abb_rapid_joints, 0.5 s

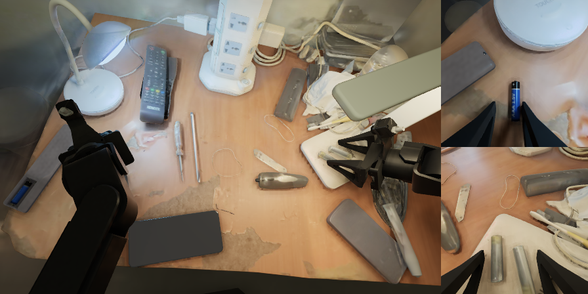R joints -46 46 51 -43 -42 51 11, 544 -375 46, 51 54 -67, 72 -69 0, 61. L joints 37 5 -25 52 14 47 -46, 608 134 13, 59 26 -77, 41 -91 1, 30. Camera 399 -29 480, 38 -17 -91, -13 -98 13
T_ROB_R: MoveAbsJ [-45.5,45.9,51.5,-43.0,-42.0,51.4,11.3], vmax, fine, tool0;
T_ROB_R: g_MoveTo 61.1;
T_ROB_L: MoveAbsJ [36.7,5.1,-25.0,51.7,14.3,46.8,-45.8], vmax, fine, tool0;
T_ROB_L: g_MoveTo 30.1;

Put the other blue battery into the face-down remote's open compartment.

T_ROB_R: MoveAbsJ [-45.3,45.5,51.7,-42.2,-41.3,51.3,10.7], vmax, fine, tool0;
T_ROB_R: g_MoveTo 62.3;
T_ROB_L: MoveAbsJ [38.9,5.5,-27.0,48.5,18.6,48.1,-42.6], vmax, fine, tool0;
T_ROB_L: g_MoveTo 30.7;
